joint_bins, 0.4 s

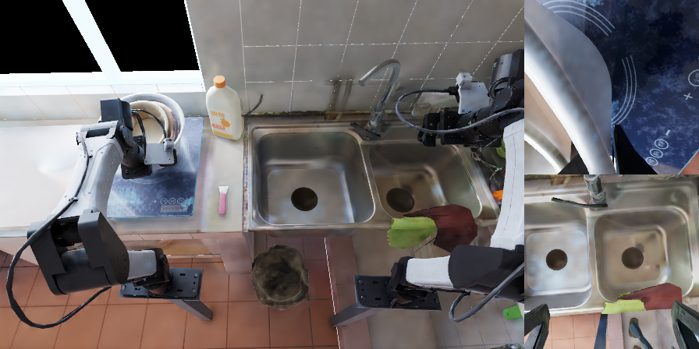R joints -13 77 98 -84 -6 -12, 276 -354 489, 48 0 -88, 1 -100 1, 98. L joints 12 74 61 -56 -1 89, 278 373 333, 35 10 -93, -90 -22 -37, 9. Camera -157 31 1011, 52 2 -85, 4 -100 -1

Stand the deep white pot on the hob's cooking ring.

128 128 128 128 128 128 255 127 131 126 119 127 127 0
